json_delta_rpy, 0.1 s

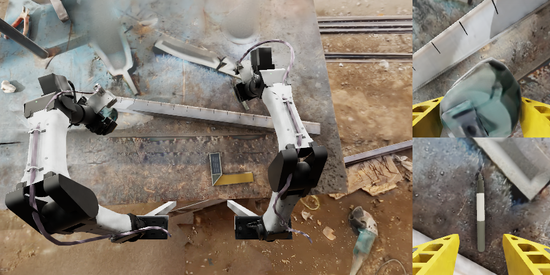R 504 -160 85, 32 11 -94, 43 -90 5, 45. L 388 354 102, 25 -12 -96, -63 -78 -7, 74. Camera 158 1 804, 22 -2 -98, 1 -100 2

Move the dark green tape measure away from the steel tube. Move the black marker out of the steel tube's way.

{"right": {"grip": 0.49}, "left": {"position": {"x": -2.6, "y": 7.7, "z": -3.6}, "rotation": {"roll": 0.1, "pitch": 0.2, "yaw": 0.2}, "grip": 0.36}}
